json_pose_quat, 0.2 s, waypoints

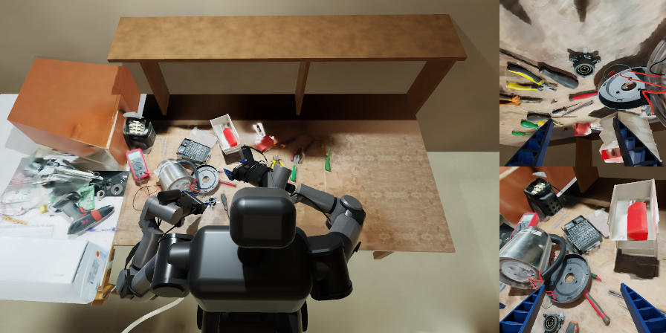R 441 85 210, 54 64 -55, 60 -75 -27, 82. L 319 220 137, 44 -32 -84, 58 82 -1, 61. Camera -158 -20 1359, 46 3 -89, 2 -100 -2
{"right": {"position": [0.441, 0.085, 0.210], "rotation": [0.268, -0.848, -0.232, -0.394], "gripper": 0.082}, "left": {"position": [0.319, 0.220, 0.137], "rotation": [0.266, 0.290, 0.915, -0.088], "gripper": 0.061}}

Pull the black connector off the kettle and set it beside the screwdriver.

{"right": {"rotation": [0.269, -0.848, -0.231, -0.394]}, "left": {"position": [0.320, 0.221, 0.142], "rotation": [0.269, 0.290, 0.914, -0.086], "gripper": 0.062}}
